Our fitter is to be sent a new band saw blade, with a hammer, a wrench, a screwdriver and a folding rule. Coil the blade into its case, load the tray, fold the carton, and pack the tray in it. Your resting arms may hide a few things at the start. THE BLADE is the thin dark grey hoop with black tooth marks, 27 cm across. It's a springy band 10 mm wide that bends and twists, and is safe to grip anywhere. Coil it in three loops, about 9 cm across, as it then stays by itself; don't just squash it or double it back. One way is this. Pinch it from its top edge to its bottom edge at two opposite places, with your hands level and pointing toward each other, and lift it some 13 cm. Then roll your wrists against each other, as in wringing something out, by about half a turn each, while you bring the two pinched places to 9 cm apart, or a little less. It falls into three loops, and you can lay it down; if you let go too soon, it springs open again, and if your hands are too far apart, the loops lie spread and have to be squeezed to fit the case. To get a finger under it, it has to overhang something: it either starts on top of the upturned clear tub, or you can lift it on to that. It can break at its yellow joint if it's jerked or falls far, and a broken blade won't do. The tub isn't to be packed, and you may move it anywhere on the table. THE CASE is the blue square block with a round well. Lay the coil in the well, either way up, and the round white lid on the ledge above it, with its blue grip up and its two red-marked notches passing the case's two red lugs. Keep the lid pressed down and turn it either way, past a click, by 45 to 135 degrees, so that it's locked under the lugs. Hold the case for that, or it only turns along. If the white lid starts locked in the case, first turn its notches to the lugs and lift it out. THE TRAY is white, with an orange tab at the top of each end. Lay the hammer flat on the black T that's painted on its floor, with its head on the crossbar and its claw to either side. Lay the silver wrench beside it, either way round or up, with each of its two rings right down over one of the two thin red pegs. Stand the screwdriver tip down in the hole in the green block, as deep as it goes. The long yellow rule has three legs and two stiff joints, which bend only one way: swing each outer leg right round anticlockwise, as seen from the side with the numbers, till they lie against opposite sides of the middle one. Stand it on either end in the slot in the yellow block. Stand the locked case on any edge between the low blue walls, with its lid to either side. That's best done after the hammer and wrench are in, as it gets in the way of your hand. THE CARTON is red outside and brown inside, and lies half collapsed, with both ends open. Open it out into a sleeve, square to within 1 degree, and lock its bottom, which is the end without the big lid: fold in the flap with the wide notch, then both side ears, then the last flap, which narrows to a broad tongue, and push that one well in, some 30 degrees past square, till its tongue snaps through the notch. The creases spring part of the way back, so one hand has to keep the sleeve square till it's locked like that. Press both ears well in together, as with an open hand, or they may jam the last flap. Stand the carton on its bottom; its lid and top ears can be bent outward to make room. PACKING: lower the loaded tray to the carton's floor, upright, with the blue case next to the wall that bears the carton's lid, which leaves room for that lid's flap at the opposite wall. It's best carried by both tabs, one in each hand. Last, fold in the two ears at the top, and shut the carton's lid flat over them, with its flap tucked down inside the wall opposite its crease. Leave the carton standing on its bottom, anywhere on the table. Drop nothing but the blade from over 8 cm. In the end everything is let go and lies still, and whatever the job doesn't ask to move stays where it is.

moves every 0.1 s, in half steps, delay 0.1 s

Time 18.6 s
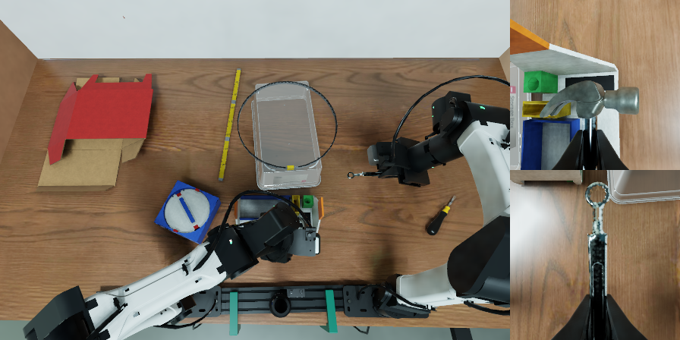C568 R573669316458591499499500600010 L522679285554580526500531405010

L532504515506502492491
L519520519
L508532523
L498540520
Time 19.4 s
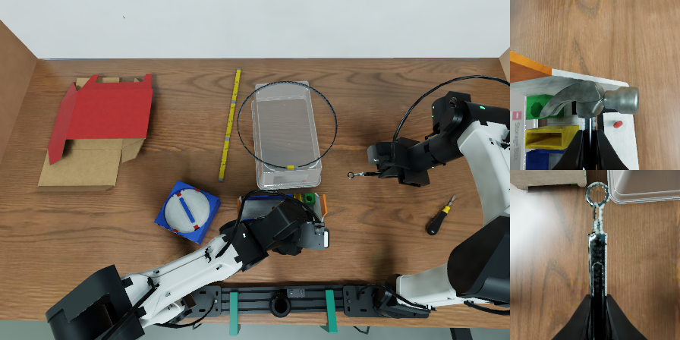C568 R573669316458591499499500600010 L529683290560575528499535406010

L485532507496498506491
L485532505497498503491
L485530505
L484532503
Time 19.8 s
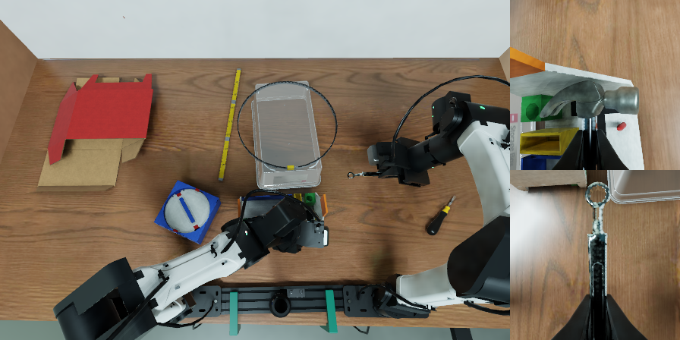C568 R573669316458591499499500600010 L529686291560575528499535406010

L484528501496498506491
L484522501496498506491
L484516503
L484514503
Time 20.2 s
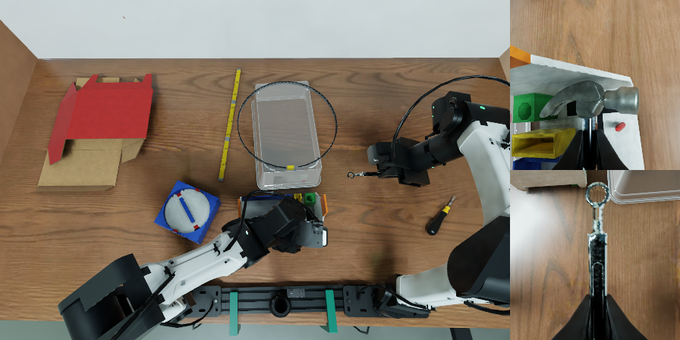C568 R573669316458591499499500600010 L529688291560576527498535406010

L486514503
L485512501
L485512501
L486512503
L486512503
L485512501
L485512501
L486512503
L486512503
L485512501
L486512503
L486512503
L485512501
L486512503
L485512501
L486512503
L486512503
L485512501
L485512501
L486512503
L485512501
L485512501
L486512503
L487518500496492506491
L489524497496486508491
L487530500494484508491
L487532504496482506491
L485530507497486505491
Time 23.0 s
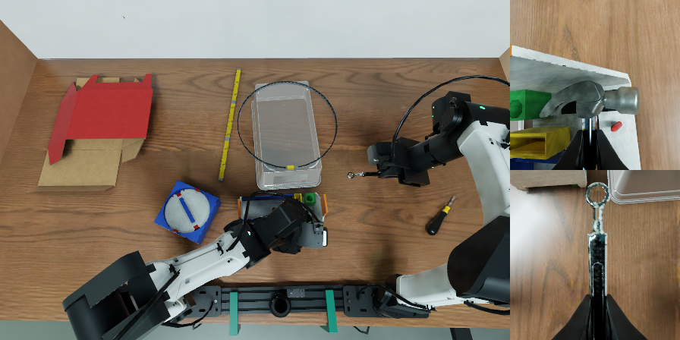C568 R573669316458591499499500600010 L529690291558577527500533406010

L485530505497488505491
L482530502497490505491
L483524499497492505491
L483520499497492505491
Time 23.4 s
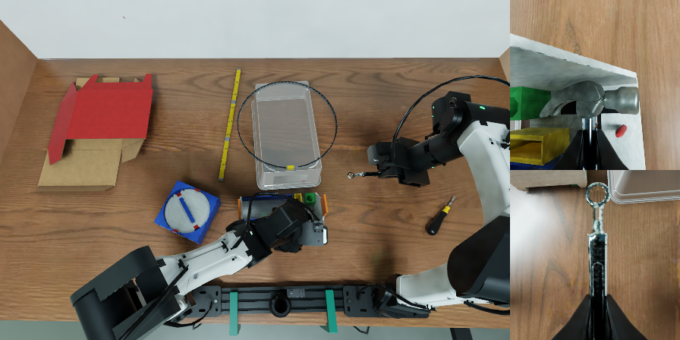C568 R573669316458591499499500600010 L529693292557577529503533406010

L487510504499492503491
L490504508498492501491
L490504508498492501491
L489504506498492501491
L489504506499492503491
L489504506499492503491
L489504506499492503491
L489504506499492503491
L491504505498492501491
L491504505500494500491
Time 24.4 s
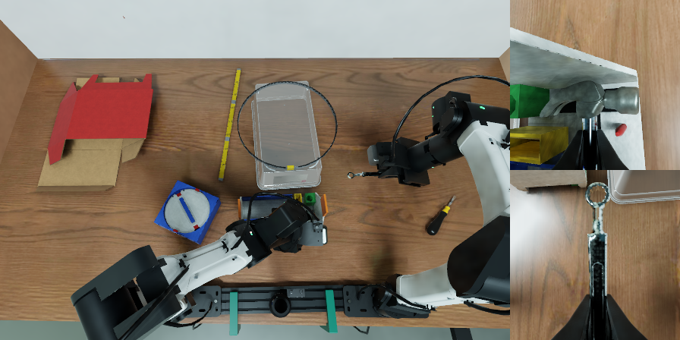C568 R573669316458591499499500600010 L529693292556577529503533406010

L491504505
L492504503
L491504503
L491504503
L491504503
L491504503
L491504503
L492506503
L492504503
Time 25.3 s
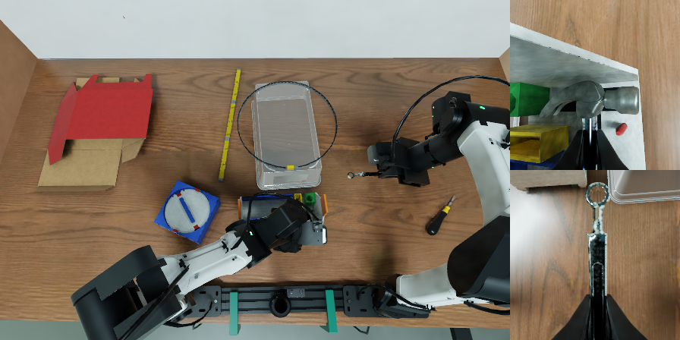C568 R573669316458591499499500600010 L529693292556577530504533406010

L497500503
L496500501
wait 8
L494508506501498502491
L490514509
L488516508499498504491
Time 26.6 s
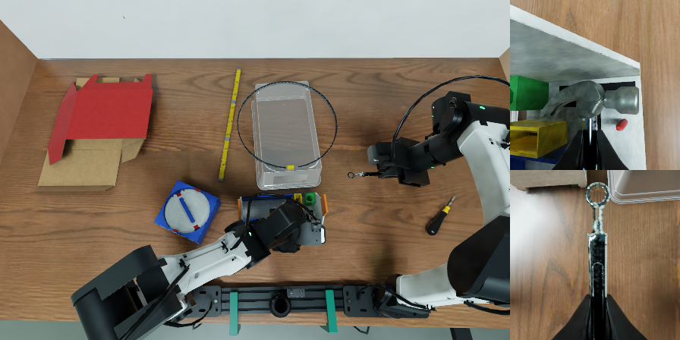C568 R573669316458591499499500600010 L528694293555577531506533406010

L491520505
L494522502
L496528499
L496530499
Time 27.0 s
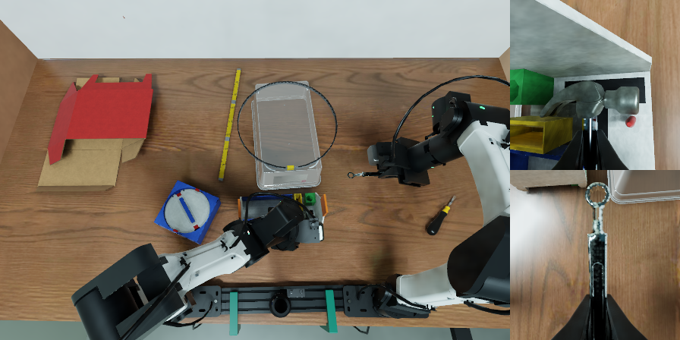C568 R573669316458591499499500600010 L527695294555577532507534406010

L503520497499502504491
L509508495501504502491
L509504495
L507506496
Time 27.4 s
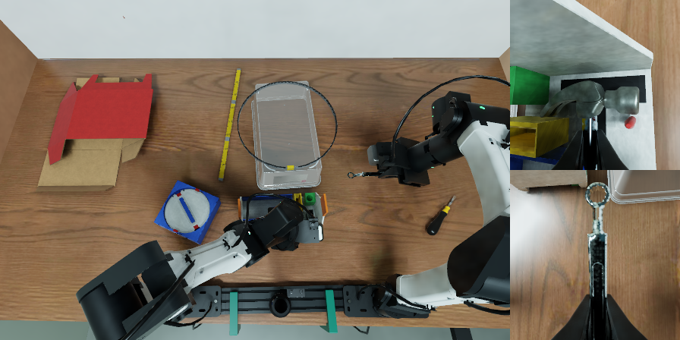C568 R573669316458591499499500600010 L527696294555577532507534406010

L505506496
L505506496
L505508496
L505508496
L505508496
L505508496
L504508494
L505506496
L505506496
L505506496
L505506496
L505506496
L505506496
L503504497
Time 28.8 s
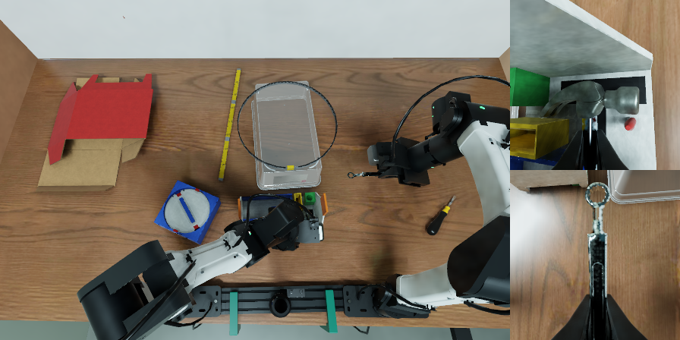C568 R573669316458591499499500600010 L527696294555577533507534406010

L503504497
L503502497
L503502497
L503502497
L503502497
L503502497
L503502497
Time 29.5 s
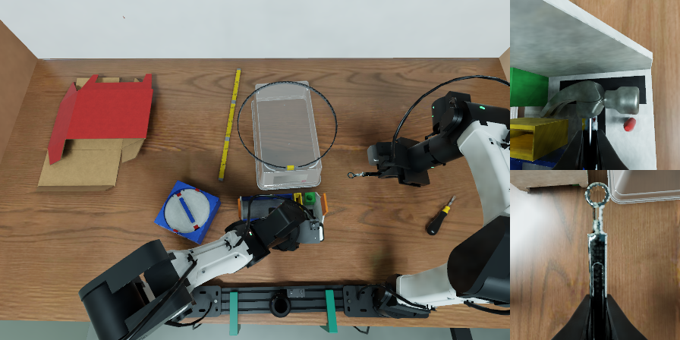C568 R573669316458591499499500600010 L527696294554577533507535407010

hold
hold
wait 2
L503498497497502499514
L503498497497502499506
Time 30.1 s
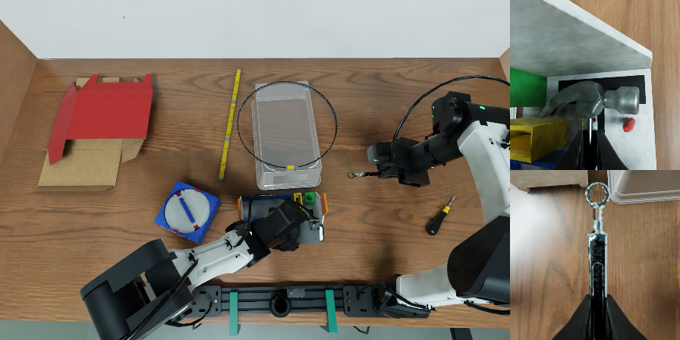C568 R573669316458591499499500600010 L527697294554578533506535406011

L502498499
hold
hold
hold
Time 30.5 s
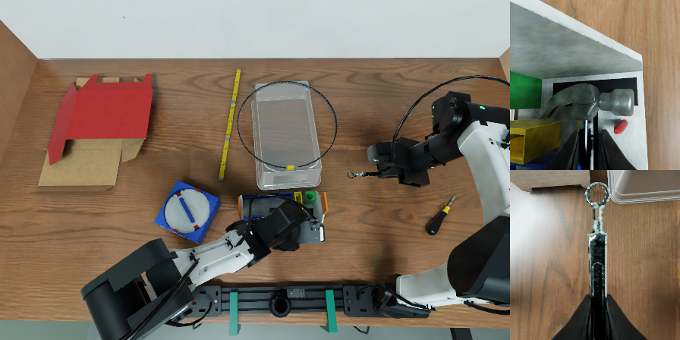C568 R573669316458591499499500600010 L528697294555577532506534406016

hold
L490478501502498499500
L482456502504496499500
L479430501505496496500
L485410505508496493500
L489390510508492493500
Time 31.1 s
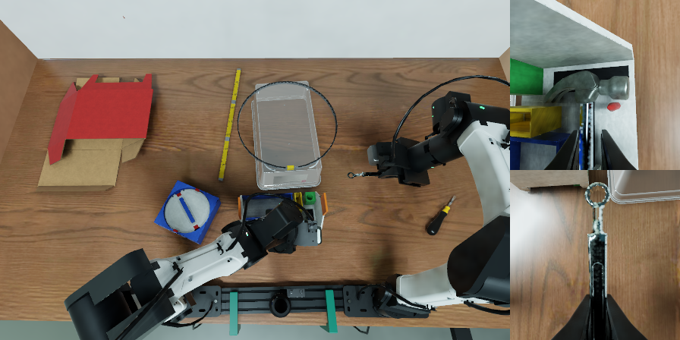C568 R573669316458591499499500600010 L524693292553580530505532405016

L487378511506490494500
R490490476 L469368514499474492500
R480480454500498500491 L451366516493458492500
R462460418502494499491 L431380514483442493508
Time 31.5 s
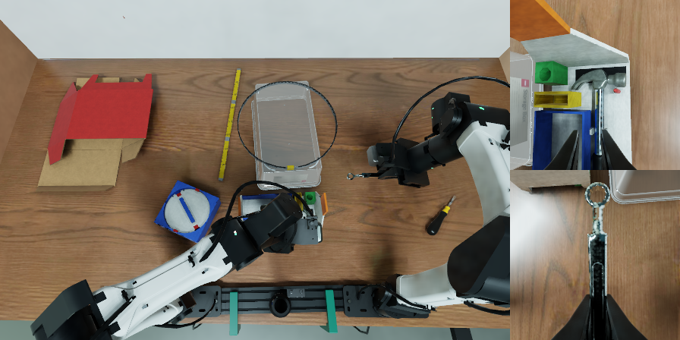C568 R573670315458591498499502600010 L520676290550582529508529405016

R452440400506492500491 L418394514477432495508
R434440397508492499491 L411418523477424495509
R427448406506494500491 L409434530479420494505
R406466426 L402458535479416494506
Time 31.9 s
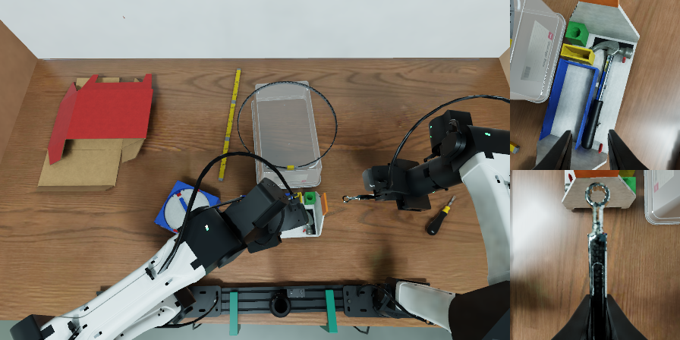C568 R565662299458591497494501600010 L507662289538588529536515408026

R393478443 L396472536479414494500
R377490459497508503491 L390484536479414494506
R368494470497512503491 L389488535480414496505
R367502473492516503491 L392496530478412497507
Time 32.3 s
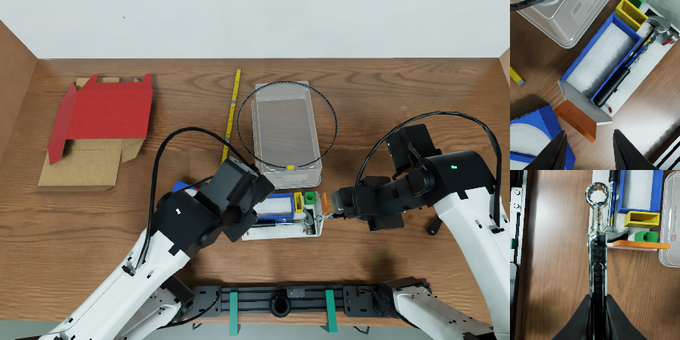C568 R546659290459591497486497599010 L489660294524593529572503430033

R373508473492520501491 L397502526475412496505
R390540480491522499491 L410514521475414496500
R405568487490522495491 L423520517478420497500
R434590490489520493491 L432524512478422499500
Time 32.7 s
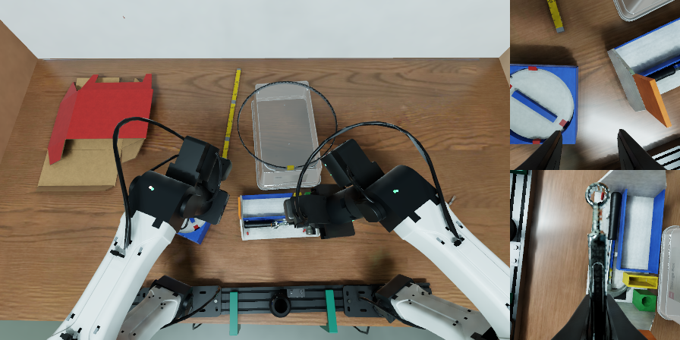C568 R524662287456590497486496599010 L473662298512597523595496468039

R452594495492516494491 L434528509478420499500
R472588497494512496491 L435534509479418501500
R482580497496508495491 L437538506477414501500
R491572497499506496491 L435542502475412502500
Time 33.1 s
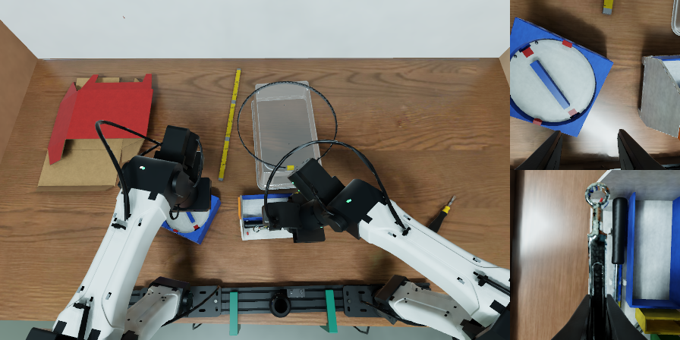C568 R515677286458590497492500600010 L463667301506599513599493508039

R491566499 L434546499474412504500
R495542497 L448552496480432504500
R496520495 L463558496487450504500
R495502497 L478542490493470504500
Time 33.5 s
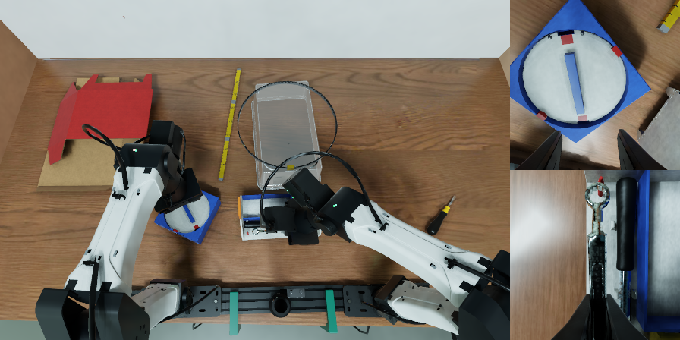C568 R515687286459591496494501600010 L456674302504600503589495545039

R491498499 L484526482494482506500
R493498498 L487512485496488506500
R494498500 L485510488497492505500
R494500500 L488510489497492505500
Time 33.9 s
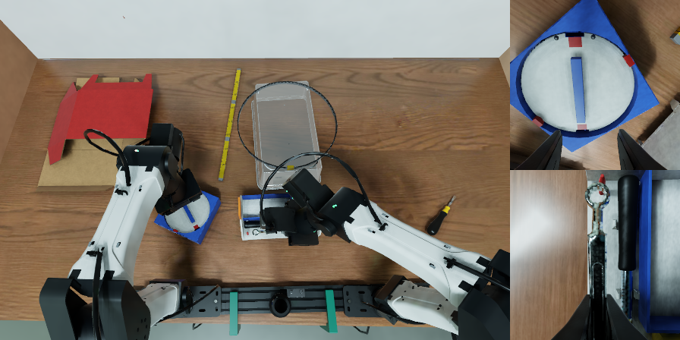C568 R515688286459591496494502600010 L455678302503600501586496551039

R494498500 L488510489497492505500
R494498500 L487510487497494505500
R494498500 L487510487497494505500
R494500500 L487510487497494505500
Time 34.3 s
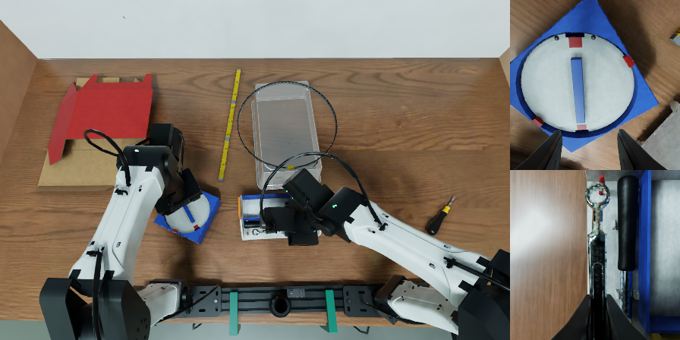C568 R515688286459591496494502600010 L455678302503600502586496551039

R494498500 L486510490497494505500
R496500499 L486510490497494505500
R496500499 L487510487497494505500
R495500497 L487508487497494505500
R495500497 L487508487497494505500
L485508488497494505500
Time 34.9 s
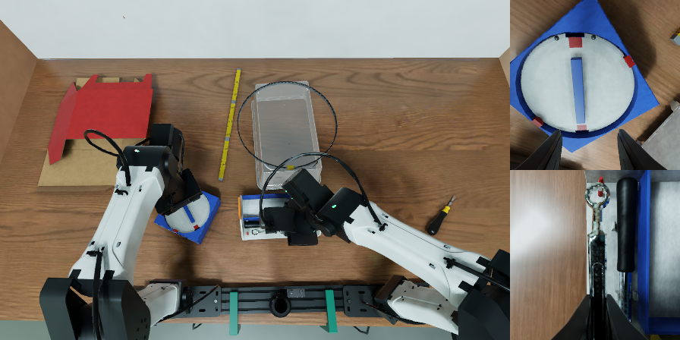C568 R514687286459591497494501600010 L455678302503600502586496551039

L485508488497494505500
L487508487497494505500
L487508487497494505500
L487508487497494505500
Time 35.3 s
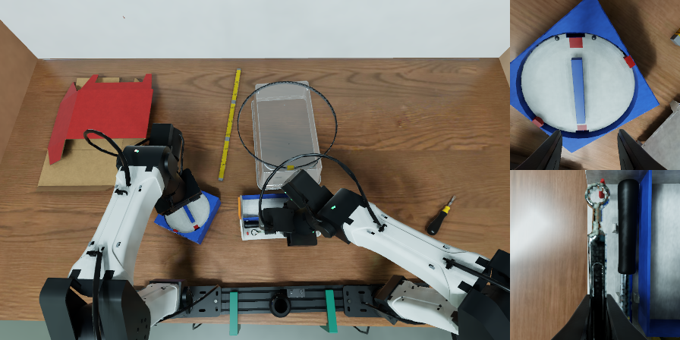C568 R514688286459591497494501600010 L455678302503600502586496552039

L487508487497494505500
L488508489497494505500
L487508487497494505500
L489506491497494505500
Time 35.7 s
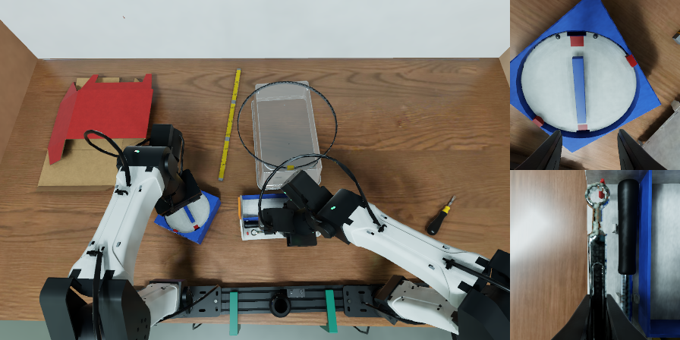C568 R514688286459591497494501600010 L455678302503600501585497552039

L489506493499496504500
L489506493499496504500
L489504493499496504500
L489504493499496504500
L489504493499496504500
R496502501 L482526491498494507500
R490504501 L476544491498494507500
R489506499 L473550488494494508500
R489508499500502500491 L475548487494496508500
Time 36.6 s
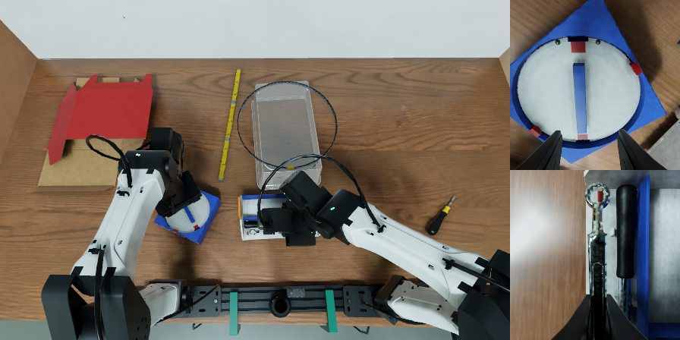C568 R513687286458591498494499600010 L454682302503600502584496553039

R492512501 L479542488494498508500
R494514500 L481536487494498508500
R497514499 L482528489496498508500
R496514499 L482526489496500508500
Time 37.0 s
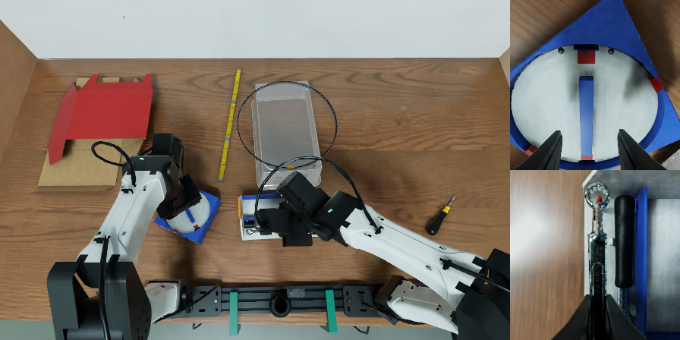C568 R511688286457590499494498600010 L452688302503600501584497555039

R494512502499502496491 L484524489496500508500
R494512502 L485526488496500508500
R494510502 L485526488496500508500
R494508502499502498491 L485522488496500508500
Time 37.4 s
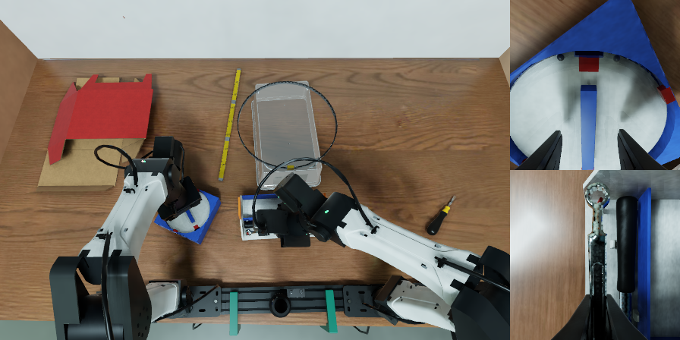C568 R510689286458591499494498600010 L452691302502600502583497555039

R495508504 L485516488496500506500
R497506503 L486512490496500506500
R499508503 L486510490496500508500
R499506503 L488508489496500508500
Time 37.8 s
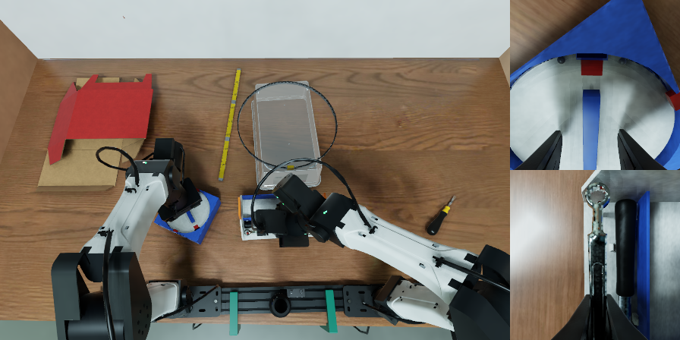C568 R510689286457590500495498600010 L452692302502600501583498555039

R501506502 L488508489496500508500
R499506503 L489508491496500506500
R501506502 L489508491496502506500
R501506502 L489508491497502505500
R499506503 L489506491498500507500
R499506503 L489506491498500507500
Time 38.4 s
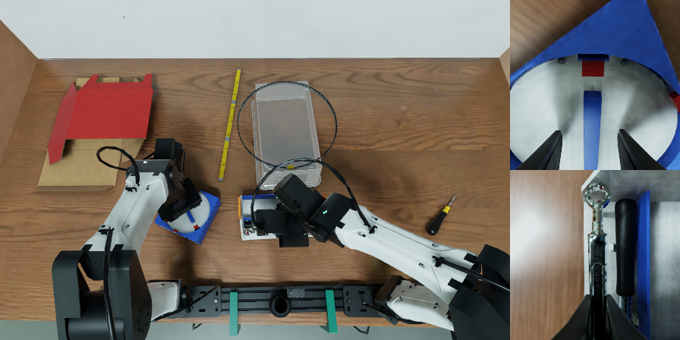C568 R510689286457590499495498600010 L452692302502600501583498555039

R501506502 L489506491498500507500
R501506502 L489506491498500507500
R501506502 L489506491498500507500
R499506503 L491502492
R499506503 L491502492
R499504503 L491502492
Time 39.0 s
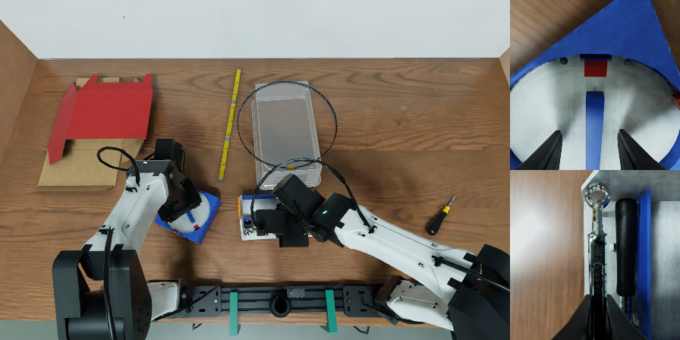C568 R510689286458591499495498600010 L451693301501600500583499555039

L491504492
L491504492
L491502492
L491502492
L491502492
L491502492
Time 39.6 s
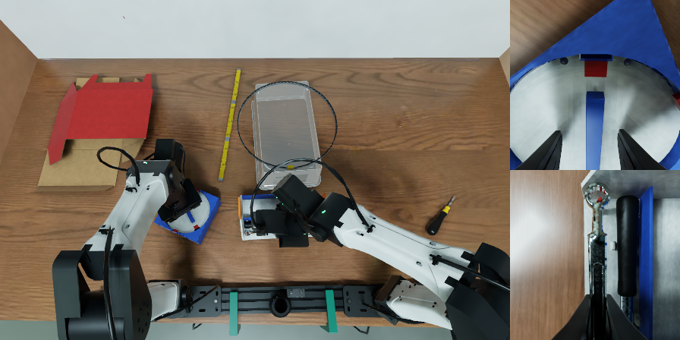C568 R510690286458591499495499600010 L451693301501600500583499555039

R497496503 L491502492
R497496503 L492504494
R497496503 L494504496
R497496503 L496504495
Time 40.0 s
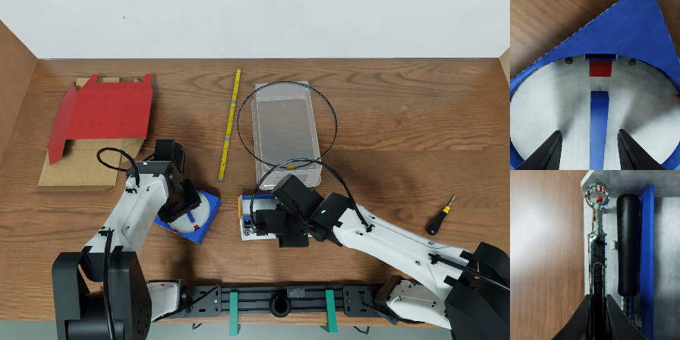C568 R510690286459591499495499600010 L451693301500600501583500555039

R497496503 L496504495
R500504500 L495502497
R502512499 L497504497
R503516497 L497504497
R508522493 L495504497
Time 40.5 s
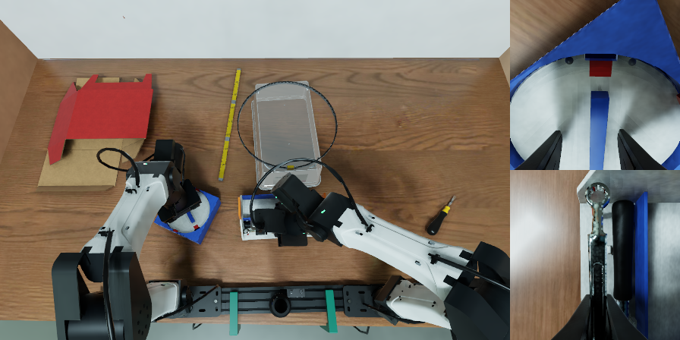C568 R509690287457590500495497600010 L451693301500600501583500555039

R511528490 L497502497
R511530490 L497502497
R513538489494500496491 L495504497
R515546487494498496491 L495504497
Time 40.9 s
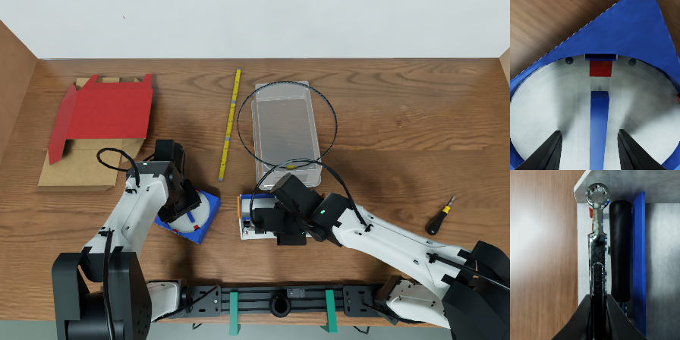C568 R508690288456590502496496600010 L451693301500600501583500555039

R516548484494498494491 L497502497
R521554480491498490491 L497504497
R527560479490498489491 L497504497
R528564476489498487491 L497504497
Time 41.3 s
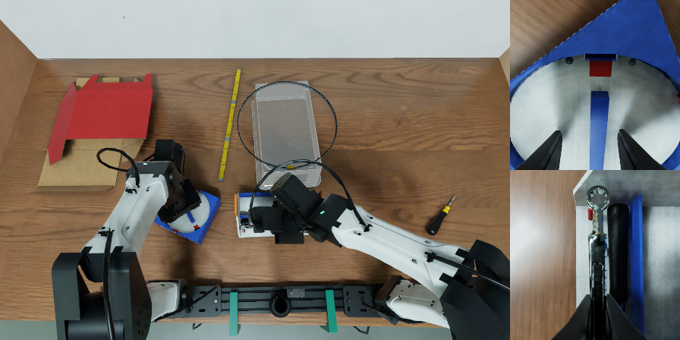C568 R506690289453588504496494600010 L451693301500600501583500555039

R530562475489498487491 L496504495
R530558475489498485491 L497504497
R532558475489498485491 L497504497
R534558474488498483491 L496504495
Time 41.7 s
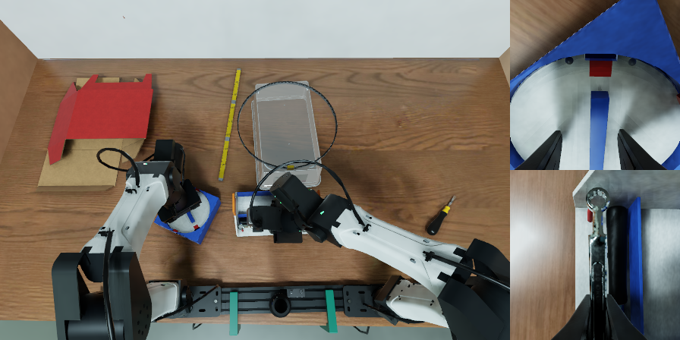C568 R505690290451587504496493600010 L451693301500600501583500555039

R534558474488498483491 L497502497
R534558474488498483491 L497502497
R534558474488498483491 L495504497
R534558474488498483491 L497504497
R534558474488498483491 L497502497
R534558474488498483491 L497504497
R534558474488498483491 L497502497
R534558474488498483491 L496502495
R534558474488498483491 L497504497
R534558474488498483491 L497504497
R534558474488498483491 L497502497
R534558474488498483491 L497502497
R534558474488498483491 L497504497
R534558474488498483491 L497504497
R534558474488498483491 L497504497
R534558474488498483491 L497502497
R534558474488498483491 L497502497
R529540478487500487491 L497502497
R523522482489500491491 L497504497
R516502486488498496491 L497504497
R508482491487498500491 L497502497
R506462492491498503491 L497502497
R496438501497498509491 L497504497
R494448502501498510491 L497502497
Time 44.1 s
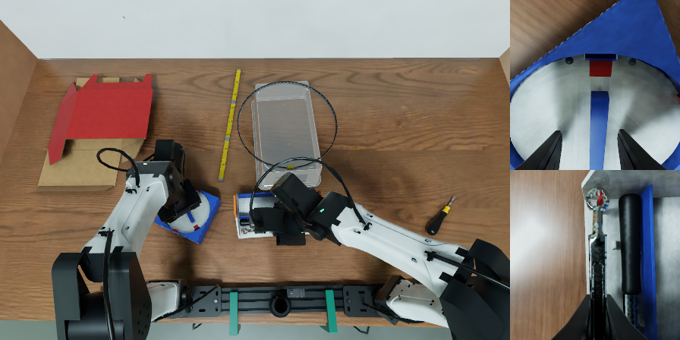C568 R508690287455589498496500600010 L451693301500600501583500555039

R489460506504498513491 L496504495
R490482508503498509491 L497502497
R489494506503498508491 L497502497
R491498505503498508491 L497504497
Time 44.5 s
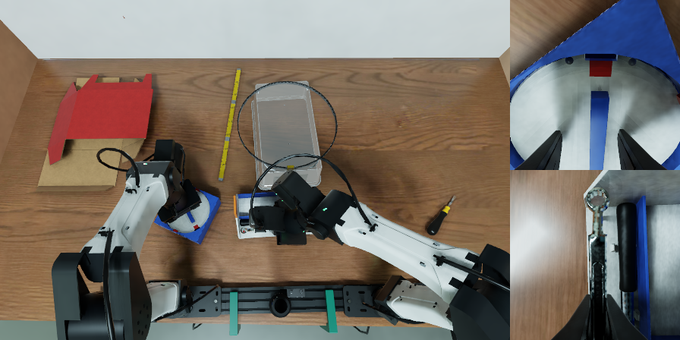C568 R507687287453589499496499600010 L451693301500600501583500555039

R494508502 L497502497
R497516499 L497502497
R501518496 L497502497
R506522492 L497502497
